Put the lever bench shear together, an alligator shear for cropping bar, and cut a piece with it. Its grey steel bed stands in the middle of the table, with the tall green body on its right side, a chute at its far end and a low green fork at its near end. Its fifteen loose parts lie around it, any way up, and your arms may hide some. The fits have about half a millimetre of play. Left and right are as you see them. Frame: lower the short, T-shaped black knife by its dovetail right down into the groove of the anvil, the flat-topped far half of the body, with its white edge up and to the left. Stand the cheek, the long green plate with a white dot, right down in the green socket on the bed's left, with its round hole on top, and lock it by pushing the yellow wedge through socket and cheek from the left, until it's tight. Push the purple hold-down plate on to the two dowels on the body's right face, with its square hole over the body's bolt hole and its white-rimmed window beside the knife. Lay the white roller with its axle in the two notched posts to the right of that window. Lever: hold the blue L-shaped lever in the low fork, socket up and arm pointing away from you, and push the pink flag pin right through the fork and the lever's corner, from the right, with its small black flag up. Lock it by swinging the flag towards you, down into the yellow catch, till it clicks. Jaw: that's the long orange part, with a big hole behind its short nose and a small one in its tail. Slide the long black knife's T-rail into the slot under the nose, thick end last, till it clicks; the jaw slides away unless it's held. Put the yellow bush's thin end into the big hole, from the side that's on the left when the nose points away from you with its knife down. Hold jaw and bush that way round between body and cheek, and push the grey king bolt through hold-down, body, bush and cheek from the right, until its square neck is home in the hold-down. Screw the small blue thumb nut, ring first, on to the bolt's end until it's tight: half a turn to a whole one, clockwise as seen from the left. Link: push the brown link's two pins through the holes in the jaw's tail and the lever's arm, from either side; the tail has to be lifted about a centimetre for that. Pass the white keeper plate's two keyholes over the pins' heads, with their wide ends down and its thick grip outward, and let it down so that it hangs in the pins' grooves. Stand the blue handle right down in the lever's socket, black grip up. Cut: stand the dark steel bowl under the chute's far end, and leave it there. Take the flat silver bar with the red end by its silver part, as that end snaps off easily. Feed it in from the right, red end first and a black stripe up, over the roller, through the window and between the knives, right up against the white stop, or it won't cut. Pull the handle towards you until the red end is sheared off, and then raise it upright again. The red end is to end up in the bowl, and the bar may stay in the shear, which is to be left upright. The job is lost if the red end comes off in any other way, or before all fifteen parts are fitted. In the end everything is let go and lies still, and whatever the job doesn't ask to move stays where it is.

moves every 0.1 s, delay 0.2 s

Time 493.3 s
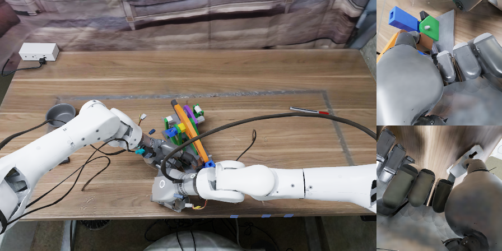C555 R488710322508599514589499455021e604624296 L506700348584518449488598515025e413624290

R533453514491509502490
R539460517489511502490
R538462517488511502490
R536465518488512502490
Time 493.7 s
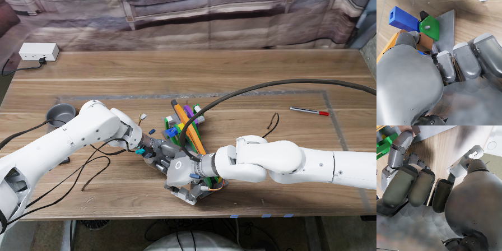C555 R500694325508600499584492446021e613614294 L506700348584518449488598515025e413624290

R535468519488513501490
R534472518488512501490
R532474518488512501490
R531477518487513501490
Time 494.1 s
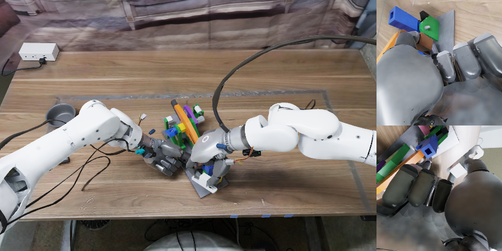C555 R514681330505597477574481435021e621604289 L506700348584518449488598515025e413624290

R530479517487513501490
R528482517487512501490
R526484517487512501490
R524487516487513501490
